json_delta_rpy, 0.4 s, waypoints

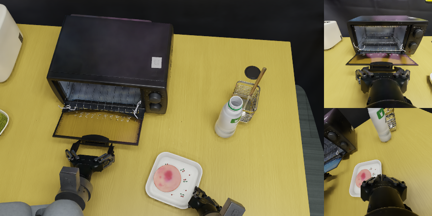R 328 -112 21, 64 16 -75, -25 -88 -40, 4. L 437 200 58, 86 -2 -51, -2 -100 0, 95. Camera 94 -28 995, 45 4 -89, 8 -100 0

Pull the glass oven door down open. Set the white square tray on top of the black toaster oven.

{"right": {"position": {"x": 0.1, "y": -0.7, "z": 0.2}, "rotation": {"roll": -0.3, "pitch": -0.1, "yaw": 0.3}, "grip": 0.00}, "left": {"position": {"x": -24.3, "y": 3.0, "z": -7.7}, "rotation": {"roll": 0.2, "pitch": -1.4, "yaw": -0.1}, "grip": 0.93}}
